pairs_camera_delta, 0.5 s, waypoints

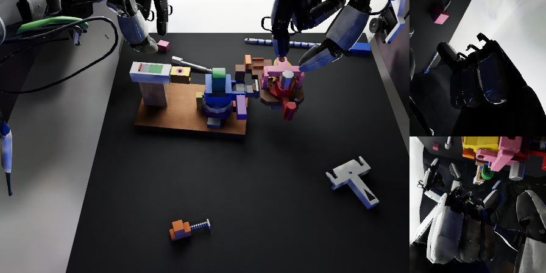R 118 -106 453, -60 80 8, 71 58 -40, 20, tips 40 95 67, 43 49 71, 23 74 4, 38 72 -10, 49 71 -26. L -88 -178 616, 66 58 47, 33 -79 51, 29, tips 34 -100 74, 34 -44 76, 17 -76 7, 31 -76 -4, 42 -80 -24. Camera 463, -3 -56 -83

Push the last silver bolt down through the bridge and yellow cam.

R: position x=+0 y=+0 z=+0 grip=+6 thumb thumb_x=+0 thumb_y=+0 thumb_z=+0 index index_x=+0 index_y=+0 index_z=+0 middle middle_x=+0 middle_y=+0 middle_z=+0 | L: position x=+3 y=+5 z=+9 rotation rx=+0.0 ry=-1.0 rz=+1.2 grip=+5 thumb thumb_x=+0 thumb_y=+0 thumb_z=+0 index index_x=+0 index_y=-1 index_z=+0
